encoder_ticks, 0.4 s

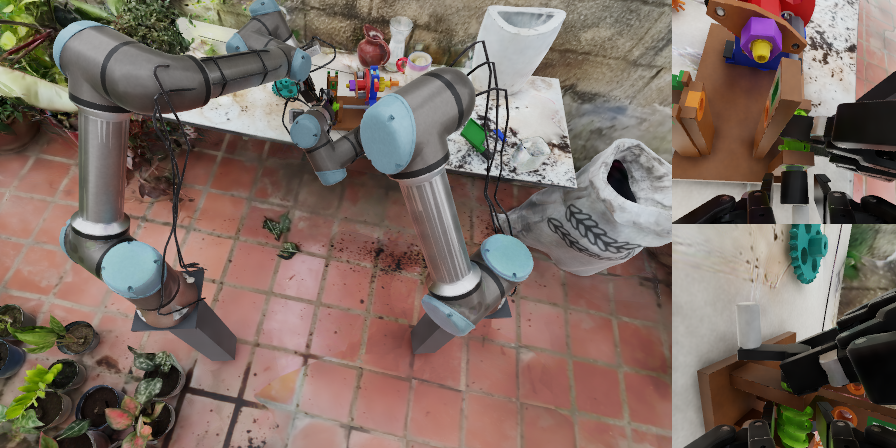R joints 127 -53 108 -190 -135 119, 579 -39 83, 83 -26 -50, 51 -4 86, 38. L joints 55 -56 81 -119 -119 -129, 588 10 89, -23 -43 -87, -97 0 25, 37. Camera -341 3 944, 49 -4 -87, -4 -100 2
3496,1450,3275,-114,515,3400,38,2676,1416,2964,695,700,580,37

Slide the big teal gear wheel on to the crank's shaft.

3511,1431,3286,-95,505,3415,39,2710,1341,2961,790,737,620,37
